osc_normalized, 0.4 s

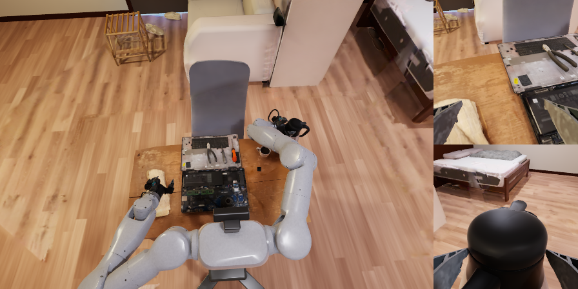R 593 -390 247, 29 -86 -42, -95 -32 0, 75. L 358 309 165, 80 -19 -57, -23 -97 0, 83. Camera -90 40 1285, 50 -1 -87, -6 -100 -2

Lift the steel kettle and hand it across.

[-0.009, 0.001, -0.013, 0.005, -0.001, 0.250, 0.15, 0.000, 0.000, 0.000, 0.000, 0.000, 0.000, -1.00]
